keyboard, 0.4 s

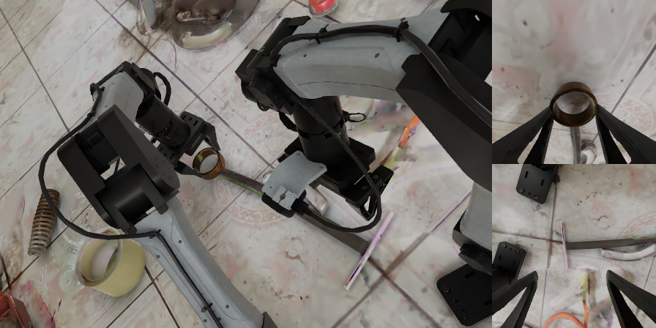R -180 578 335, -20 96 -22, -71 1 70, 97. L -472 664 540, 1 100 -1, 64 0 77, 61. Camera 702, -41 73 55, 87 49 0

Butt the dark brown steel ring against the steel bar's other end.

L> d7 f8 s8 x16
